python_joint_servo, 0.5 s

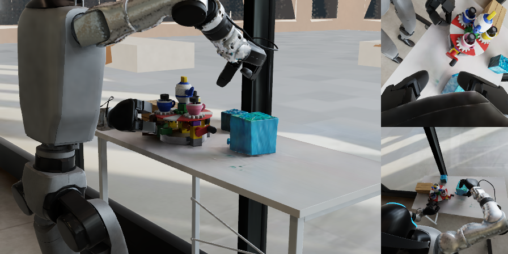R joints -106 -82 131 0 42 -18 -20, 321 -171 198, -5 64 -77, 86 42 29, 42, tips -27 53 126, -27 102 119, -53 38 50. L joints -47 30 -124 28 51 69 67, 288 52 41, 87 -22 -45, -20 -98 10, 0, tips 18 81 117, 19 85 120, 50 39 48. Camera -589 -1060 372, 65 72 -22, 74 -67 1
right.servo_j([-1.845, -1.436, 2.292, -0.002, 0.737, -0.315, -0.341])
right.gripper.move(0.042)
right.move_thumb(-0.027, 0.053, 0.126)
right.move_index(-0.027, 0.102, 0.119)
right.move_middle(-0.053, 0.038, 0.050)
left.servo_j([-0.824, 0.529, -2.158, 0.480, 0.882, 1.201, 1.166])
left.gripper.move(0.000)
left.move_thumb(0.018, 0.081, 0.117)
left.move_index(0.019, 0.085, 0.120)
left.move_middle(0.050, 0.039, 0.048)

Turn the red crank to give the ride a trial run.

right.gripper.move(0.047)
left.servo_j([-0.815, 0.514, -2.141, 0.528, 0.861, 1.168, 1.178])
left.move_thumb(0.018, 0.082, 0.117)
